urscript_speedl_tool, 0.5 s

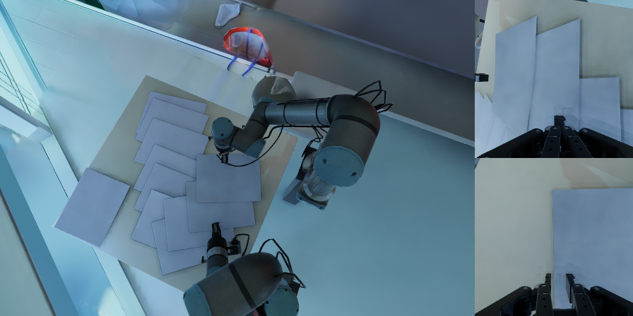R -54 1331 402, 0 100 0, 0 0 -100, 25. L -87 1335 94, -8 76 64, 9 65 -76, 0. Camera 1373, 0 96 27, 100 0 0

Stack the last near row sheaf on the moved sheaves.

speedl(in_tool([0.001, -0.001, 0.003, 0.01, 0.00, 0.00]), a=5) # right
rq_move(184) # right
speedl(in_tool([0.000, 0.000, 0.000, 0.00, 0.00, 0.00]), a=5) # left
rq_move(255) # left
